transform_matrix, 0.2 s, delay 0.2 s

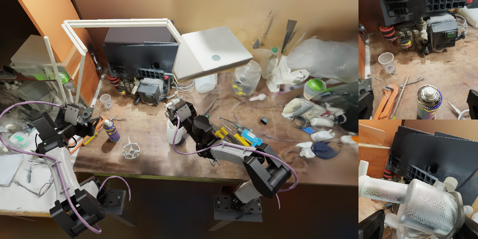R 342 -12 291, 81 59 4, 56 -78 28, 61. L 273 357 276, 87 -29 -40, -32 -95 -2, 89. Camera -187 -48 986, 55 2 -84, 5 -100 1
right matrix: -0.201 0.558 0.805 0.342 0.202 -0.781 0.591 -0.012 0.958 0.282 0.044 0.291; gripper: 0.061
left matrix: 0.373 -0.321 0.871 0.273 -0.143 -0.947 -0.288 0.357 0.917 -0.017 -0.399 0.276; gripper: 0.089

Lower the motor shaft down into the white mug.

right matrix: -0.272 0.506 0.818 0.345 0.140 -0.820 0.554 -0.017 0.952 0.265 0.152 0.272; gripper: 0.040
left matrix: 0.373 -0.322 0.870 0.273 -0.142 -0.947 -0.289 0.357 0.917 -0.016 -0.398 0.276; gripper: 0.090
